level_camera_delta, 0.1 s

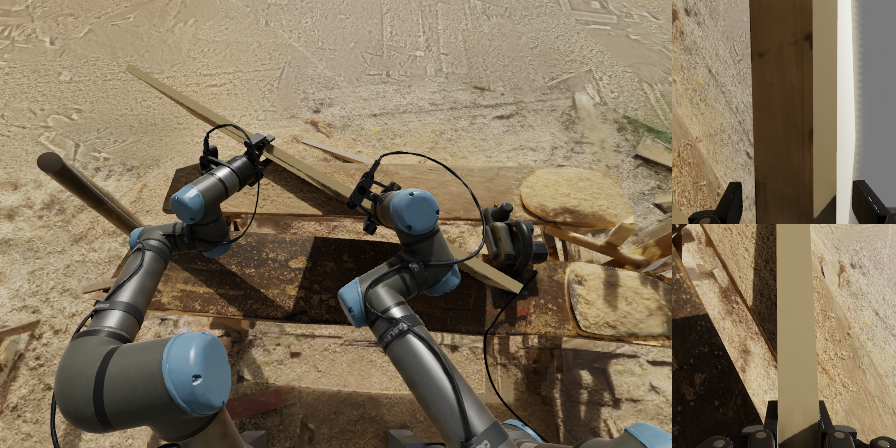R 97 771 411, -13 86 50, 51 -38 77, 25. L -185 775 597, 46 37 81, 20 -93 31, 74. Camera 1081, 0 90 43, 100 0 0

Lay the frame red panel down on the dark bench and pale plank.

R500500500500500500475 L505498496489500507501
